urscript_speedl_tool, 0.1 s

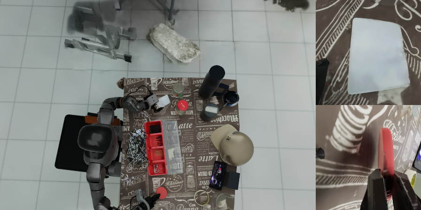R -6 1438 -149, 71 53 47, 44 -85 29, 7. L -3 1434 387, 69 61 38, 48 -1 -88, 81. Camera 1476, -1 97 25, 100 1 0

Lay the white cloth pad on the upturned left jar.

speedl(in_tool([0.000, 0.000, 0.000, 0.00, 0.00, 0.00]), a=5) # right
rq_move(255) # right
speedl(in_tool([-0.002, -0.002, -0.005, 0.00, 0.00, 0.00]), a=5) # left
rq_move(0) # left
